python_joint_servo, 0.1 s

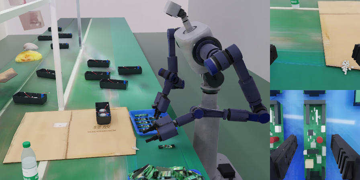R joints -64 100 30 -111 -24 104 45, 236 -18 21, 34 4 -94, 11 -99 0, 37. L joints 92 93 -80 -124 23 27 -17, 365 434 129, 92 1 -38, 2 -100 2, 82. Camera 568 1775 870, -10 -93 -34, -99 11 0
right.servo_j([-1.123, 1.739, 0.517, -1.933, -0.423, 1.809, 0.786])
right.gripper.move(0.037)
left.servo_j([1.603, 1.630, -1.391, -2.157, 0.409, 0.476, -0.303])
left.gripper.move(0.082)

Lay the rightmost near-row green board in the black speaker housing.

right.gripper.move(0.034)
